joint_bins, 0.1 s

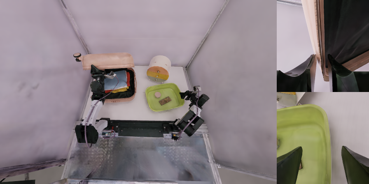R joints -43 70 28 14 -57 -10, 304 -405 132, 93 27 -25, 21 -95 -22, 64. L joints -2 58 43 33 -9 91, 357 357 408, 94 13 31, 31 2 -95, 15. Camera -165 19 969, 49 1 -87, 2 -100 0

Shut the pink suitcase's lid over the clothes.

128 128 128 128 128 128 189 127 121 118 135 127 130 0
